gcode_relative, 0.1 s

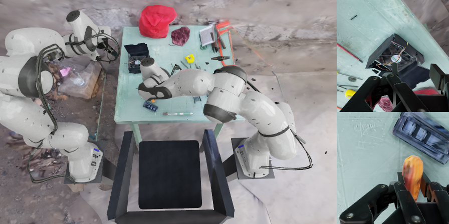R 363 92 24, -1 -1 -100, 0 100 -1, 30. L 551 320 232, 24 -24 -94, 70 72 -1, 55. Camera -287 9 1135, 44 -1 -90, -2 -100 0

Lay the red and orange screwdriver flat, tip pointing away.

T1 G91 G1 X0.1 Y-0.5 Z0.2 A0.0 B0.0 C0.0 S0.0
T2 G91 G1 X0.0 Y0.0 Z0.0 A0.0 B0.0 C0.0 S54.5
